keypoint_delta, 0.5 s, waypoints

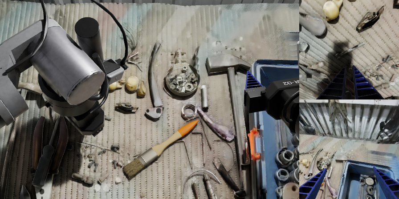R 220 639 301, -15 57 81, 98 1 17, 103. L -138 816 261, 0 100 0, 70 0 -71, 17. Camera 831, 0 93 36, 100 0 0

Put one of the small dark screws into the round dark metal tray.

L501503499487500512511500489
